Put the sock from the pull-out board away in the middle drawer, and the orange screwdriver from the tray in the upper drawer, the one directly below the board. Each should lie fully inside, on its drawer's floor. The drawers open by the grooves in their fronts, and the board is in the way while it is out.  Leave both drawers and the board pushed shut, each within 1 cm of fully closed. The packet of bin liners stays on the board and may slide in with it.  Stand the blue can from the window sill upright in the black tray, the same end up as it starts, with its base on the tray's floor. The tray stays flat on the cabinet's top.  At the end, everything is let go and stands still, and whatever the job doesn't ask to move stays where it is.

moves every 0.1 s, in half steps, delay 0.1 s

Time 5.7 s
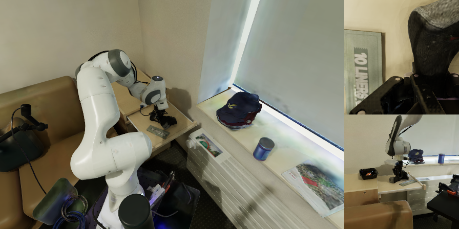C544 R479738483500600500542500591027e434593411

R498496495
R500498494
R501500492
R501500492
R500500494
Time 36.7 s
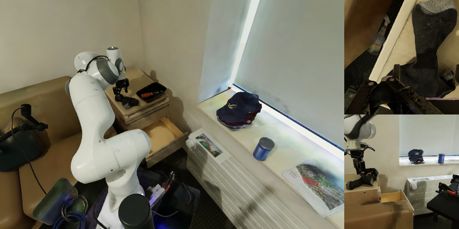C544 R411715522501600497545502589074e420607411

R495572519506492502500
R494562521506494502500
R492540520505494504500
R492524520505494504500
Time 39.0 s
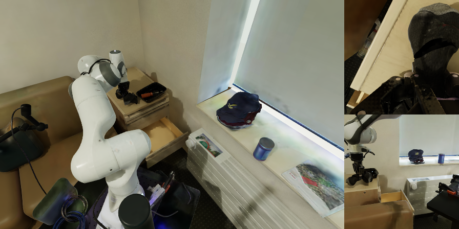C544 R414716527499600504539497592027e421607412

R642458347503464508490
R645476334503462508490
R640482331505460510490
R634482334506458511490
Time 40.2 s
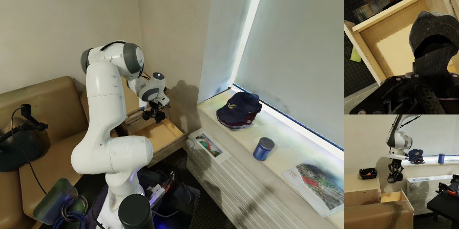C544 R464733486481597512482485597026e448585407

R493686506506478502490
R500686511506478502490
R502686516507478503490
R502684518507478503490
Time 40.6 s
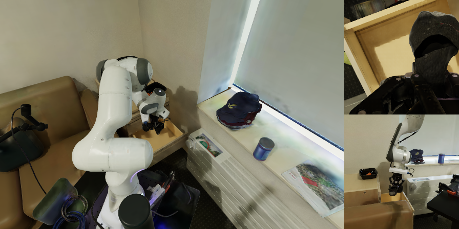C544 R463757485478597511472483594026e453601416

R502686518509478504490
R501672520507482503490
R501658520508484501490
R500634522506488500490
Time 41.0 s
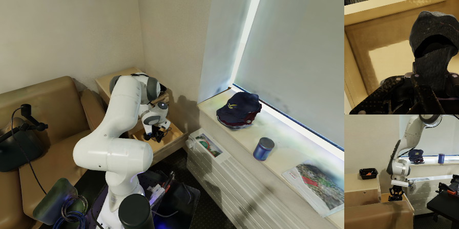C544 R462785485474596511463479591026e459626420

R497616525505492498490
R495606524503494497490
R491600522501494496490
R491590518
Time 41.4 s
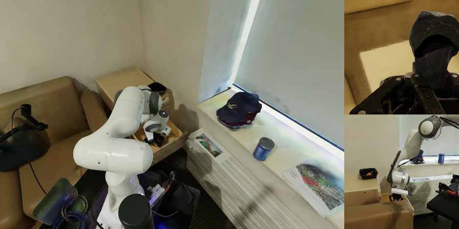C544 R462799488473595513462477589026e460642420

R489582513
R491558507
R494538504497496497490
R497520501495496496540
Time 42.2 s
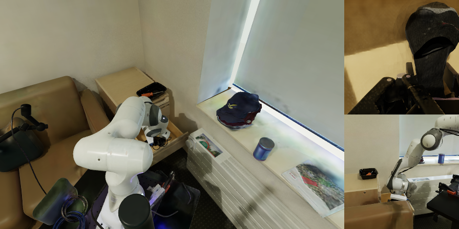C544 R461810491472595515461475589048e459657416

R497506490495498496518
R498504493497500497509
R500502496
hold
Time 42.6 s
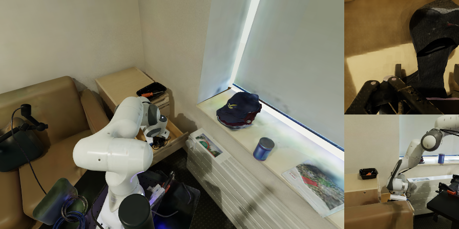C544 R461811490474596512460478589071e457657416

R504498500
R504498500
hold
hold
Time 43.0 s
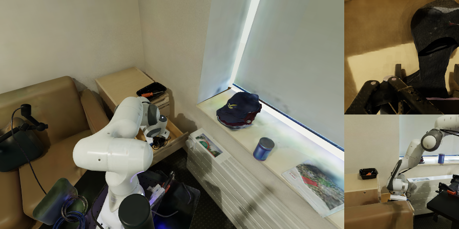C544 R461811489475596512460478589071e458656416

hold
R501480496498504506500
R501462492496508511500
R502422484492518520500
R500384474489526528500
R496346466485534537500
R491320458481538542500
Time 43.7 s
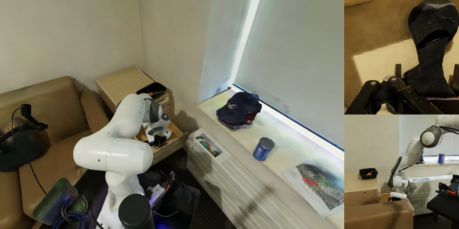C544 R464803489468594512471479593071e462647418

R492316432481544542470
R493322409480548539470
R499360373485550528473
R504394347486552520482
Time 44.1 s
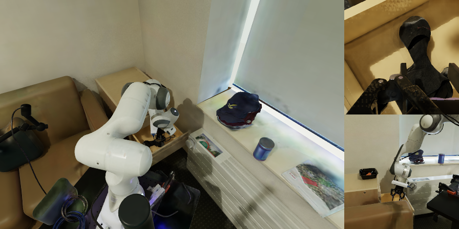C544 R467784484456589513494482598053e471629419

R510430328487552510492
R517452320489550500500
R524470325489550496500
R527480332490550494500
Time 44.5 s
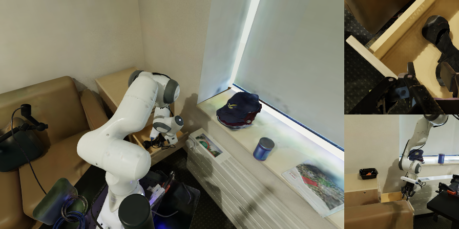C544 R471778462455587520524490597040e482615414

R528492363497536490500
R525504392507520488500
R520518433520494482500
R515532463528472479500
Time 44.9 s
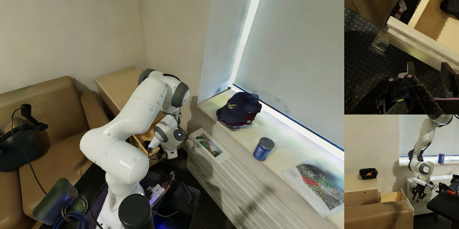C544 R477780442463589528542489590040e491613409

R509554488536456475500
R507572503541448473500
R510588513542446469500
R509600516542444469500
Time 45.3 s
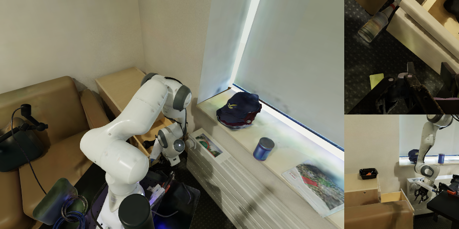C544 R479787441466585540520465592040e492620410

R510604519540444469500
R511606521541444467500e462612519
R512592520535454471500e467600513
R509580514529462475500
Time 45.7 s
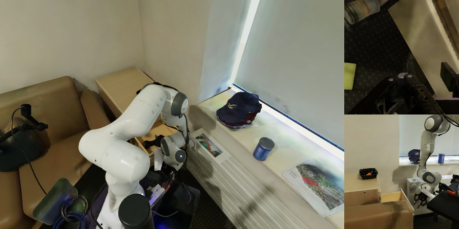C544 R481798443464580548494447585040e490631412

R505554510518476481500
R504534506510486487500
R503518503504492489500
R501508503502496490500
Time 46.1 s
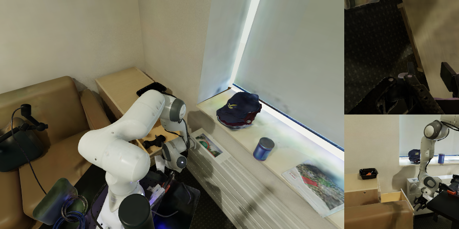C544 R482806445463578551481440578040e488640412

R500504500501496492500
R499504497500498494500
R498504495
R498504495
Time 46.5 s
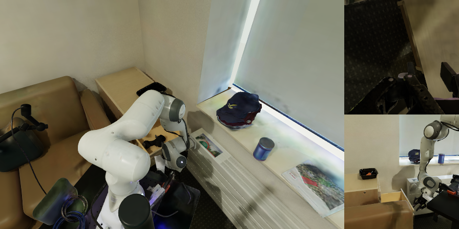C544 R482806445465578552478439577040e487640412

R498504495
R500502496
R501500496
hold
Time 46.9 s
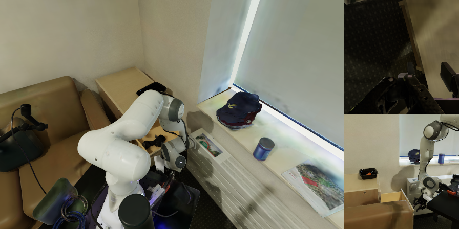C544 R481807445465578551477440577040e486641413

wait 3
R493498508
R486498518
R478498528
R473498537
R470498542
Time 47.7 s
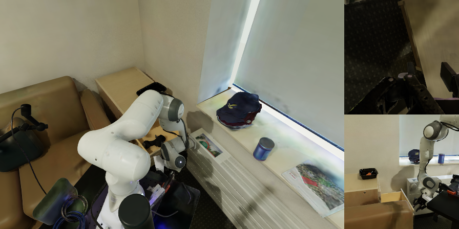C544 R480807446465578552478440576040e486641413

R470500542
R468500550500500500500
R463500554500500500500
R446500582506498500500
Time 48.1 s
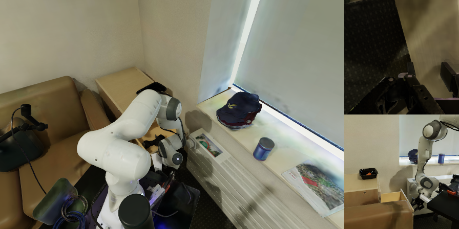C544 R477806451466579551476440576040e483641414

R428498605510494502500
R416498626513492501500e434526519
R408498636514492501500e426530518
R407498637515492500500
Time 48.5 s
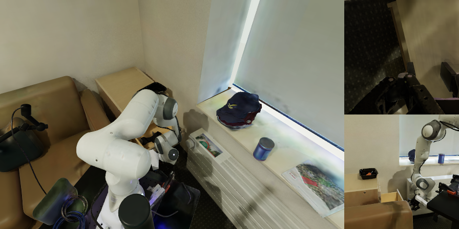C544 R470806461465577553472438573040e478642416

R407500637514492501500
R409500634514492501500
R412502631514494501500
R423504618514496503500
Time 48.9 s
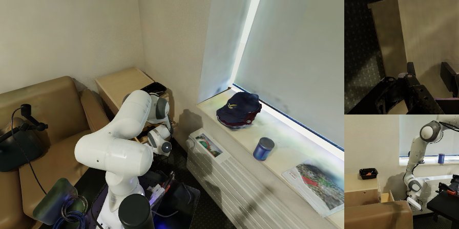C544 R457805478463574555467434567040e468646418

R432504607512496503500
R446506588507500503500e451548494
R456506573e455542493
R464504563
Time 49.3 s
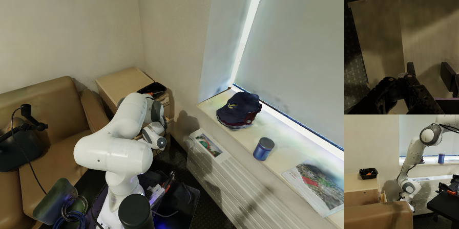C544 R448805490461572558465430563040e461651418

R469504557
R474504550
R479502543
R483502538
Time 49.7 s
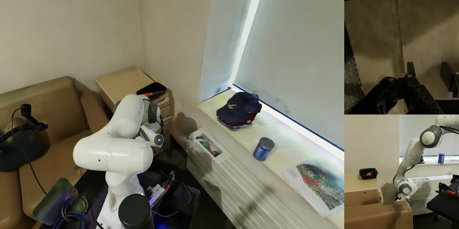C544 R444805496461571558465430562040e457654417

R484502535
R488502530
R492502525
R496502520
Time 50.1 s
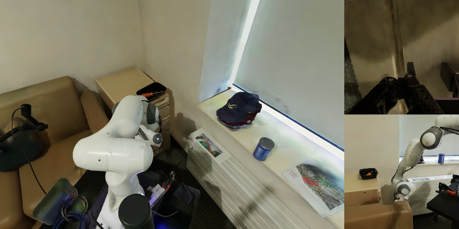C544 R442805499462571559465430562040e456655417

R497502518
R498502516
R497500514
R497500512
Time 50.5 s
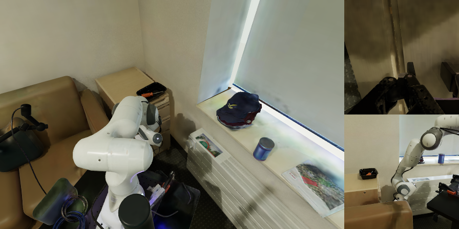C544 R442806500461571559466430563040e455657416

R499500508
hold
hold
hold
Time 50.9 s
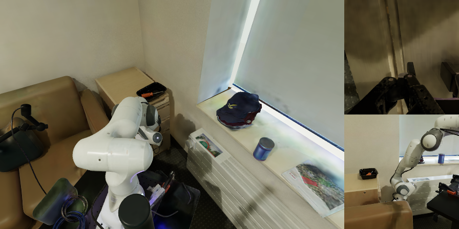C544 R441806501461571559467429562040e455658416

R501500496
R501500496
R501500496
R501500496
R500500496
R501500496
R501500496
R508488486502498501500
R515476478
R528446462507494503500
R537412450511494504500
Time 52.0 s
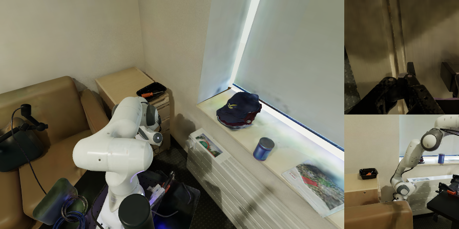C544 R442806500461571559466430562040e455656416

R533368455517494507500
R524334462519494507500
R506310468519494507500e534300518
R490298470517492507500e521296506
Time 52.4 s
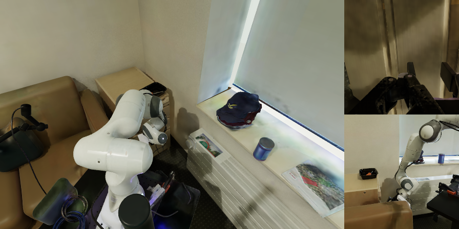C544 R447790497456565562466424555040e461640419

R482308469516492504500
R481322467516492504500
R479364477512494503500
R477400487510496502500
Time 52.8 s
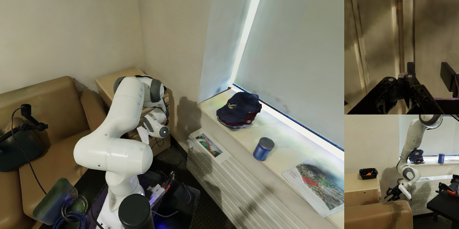C544 R445770497452560564466420550040e463622420

R474438500508498501500
R468464509506498500500
R472480506506498500500
R478486502
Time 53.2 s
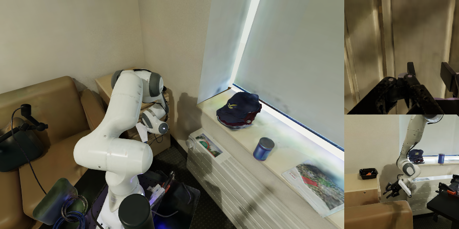C544 R443762498451559564466419548040e462614419

R487486501
R493486502
R495486502
R495486502
R496488500
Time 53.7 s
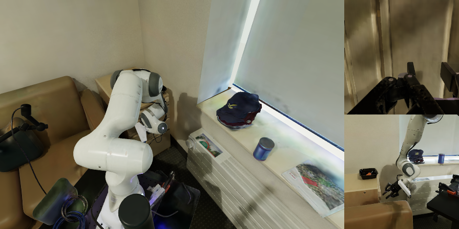C544 R441762498450558564466419548040e462614419

R498488499
R501490498
R501490496
R503492497
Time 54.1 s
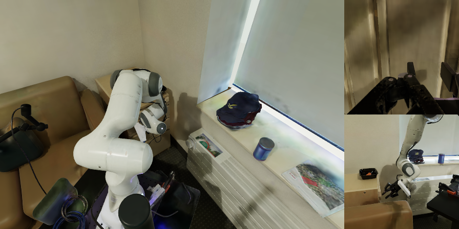C544 R441761499451558565466418546040e462613419

R503496497
hold
hold
hold
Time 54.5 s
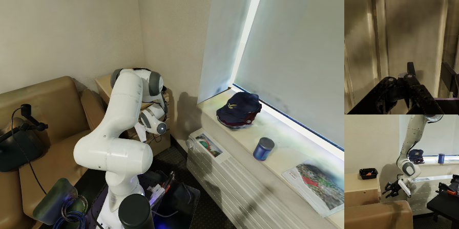C544 R441760498451557566466418546040e462612419

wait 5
R493506512
R484512524
R482514529
R482520529
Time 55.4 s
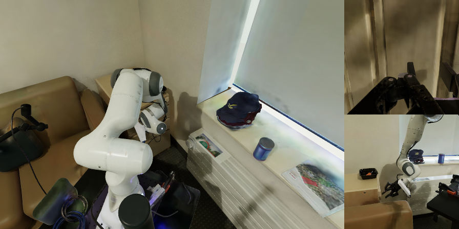C544 R440759499451556566467417545040e462613419

R486528525
R490534520
R492534516
R492530514
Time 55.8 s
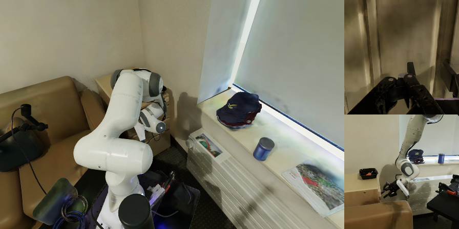C544 R439760501450555567467417544040e462614419

R493524512
R493522512
R494520510
R494518510
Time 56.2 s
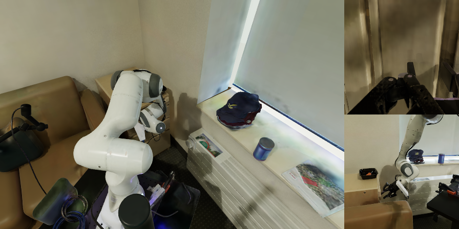C544 R438761502450556566466417545040e462615419

R495514507
R500508504
R504504500
R507500498
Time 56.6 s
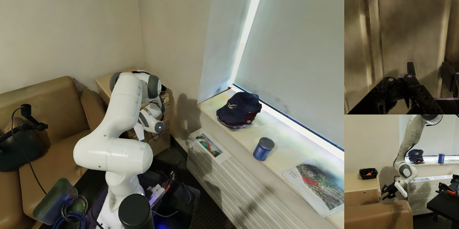C544 R437763503451557566466418546040e460617420

R507500498
R507500498
R507500498
R507500498
R507500498
R507500498
R507500498
R504508500
R502514501
R507522494
R511528487
R518532477
R526536467
R535536454
R545536440
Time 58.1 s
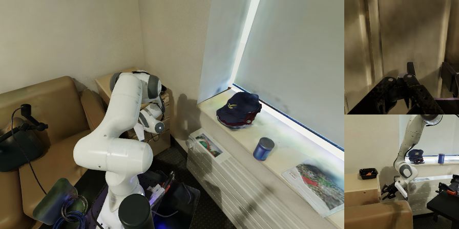C544 R437763503450556566467417545041e460617420

R559536420
R572536404496502494500
R585536387494502493500
R592536375492502493500
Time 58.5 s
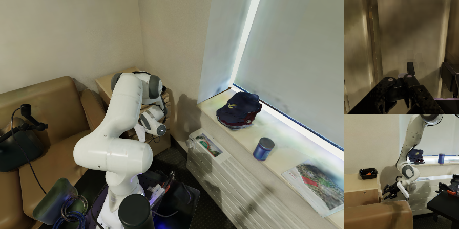C544 R440763499449553567469415543041e462617420

R599536369492500493500
R600536365493500491500e545486490
R601536364493500491500e545488490
R600536365491500490500
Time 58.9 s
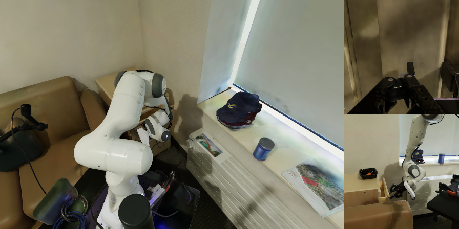C544 R447763490449553568469415543041e466614419

R600536367491500490500
R598536367490500492500
R597536368490500492500
R597536368490502492500
